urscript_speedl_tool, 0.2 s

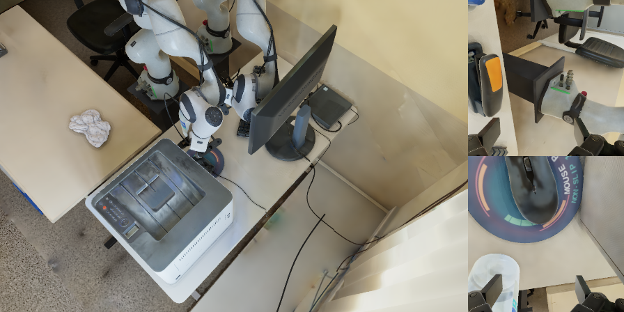R -192 1332 756, -37 90 21, -72 -14 -68, 87. L -28 1296 1061, -30 45 84, -41 -86 31, 87. Camera 1449, 0 89 46, 100 0 0

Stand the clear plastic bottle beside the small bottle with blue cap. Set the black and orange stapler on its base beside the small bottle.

halt
